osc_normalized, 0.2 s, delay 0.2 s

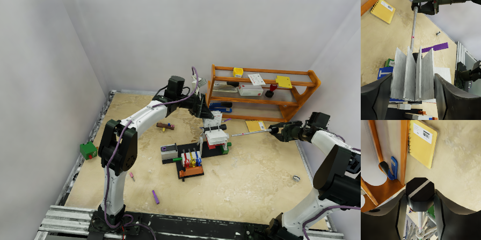R 457 -388 109, 68 18 -71, -68 -18 -71, 38. L 426 -42 230, 12 -96 -25, -77 -25 58, 59. Camera -83 53 819, 62 4 -79, 8 -100 2

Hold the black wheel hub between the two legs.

[0.000, 0.000, 0.000, 0.000, 0.000, 0.000, 0.47, 0.000, 0.002, -0.036, 0.002, -0.004, -0.001, -0.02]
